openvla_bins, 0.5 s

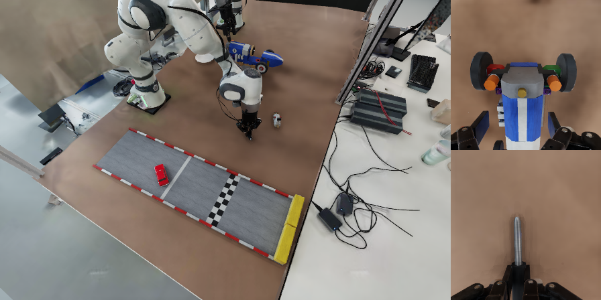R 123 -90 1083, 5 62 78, 95 -27 16, 18. L 41 -696 1249, 25 61 75, 40 -77 50, 76. Camera 869, -2 -56 -83

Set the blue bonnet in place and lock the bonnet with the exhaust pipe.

128 128 128 128 128 128 0 119 129 135 138 106 142 221
